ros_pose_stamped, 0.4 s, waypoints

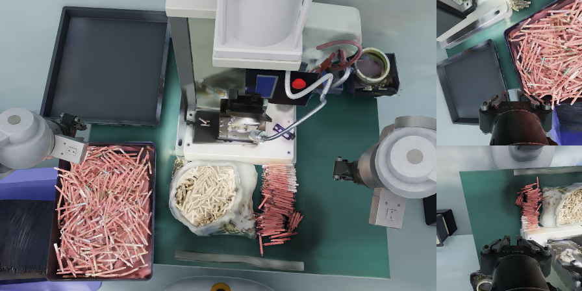R 347 -215 184, 21 9 -97, 9 99 11, 14. L 442 342 86, 41 -3 -91, -88 24 -41, 23. Camera 95 9 1009, 34 2 -94, 6 -100 0
right_pose: {position: {x: 0.3465, y: -0.2155, z: 0.1836}, orientation: {x: 0.053, y: 0.992, z: 0.051, w: 0.104}}
right_gripper: {position: 0.0135}
left_pose: {position: {x: 0.4425, y: 0.3418, z: 0.0864}, orientation: {x: -0.599, y: 0.772, z: -0.144, w: 0.157}}
left_gripper: {position: 0.0229}

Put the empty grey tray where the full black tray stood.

right_pose: {position: {x: 0.3780, y: -0.2831, z: 0.1938}, orientation: {x: 0.070, y: 0.990, z: 0.039, w: 0.117}}
right_gripper: {position: 0.0130}
left_pose: {position: {x: 0.4710, y: 0.3328, z: 0.0774}, orientation: {x: -0.681, y: 0.698, z: -0.154, w: 0.163}}
left_gripper: {position: 0.0232}
